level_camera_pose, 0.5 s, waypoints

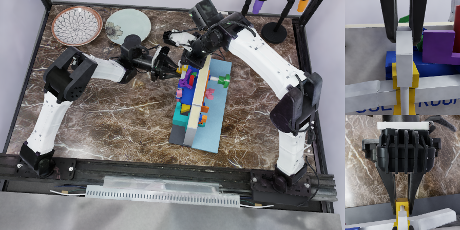R 52 727 499, -46 87 17, 32 -1 95, 7. L 40 809 503, 95 0 -32, -32 -1 -95, 18. Camera 926, 2 92 39, 100 -2 0
R513682375454587517532499595007 L510702376595500468468499405018

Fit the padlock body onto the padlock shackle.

R513683375454588515532500595000 L508702376594500467467499406037
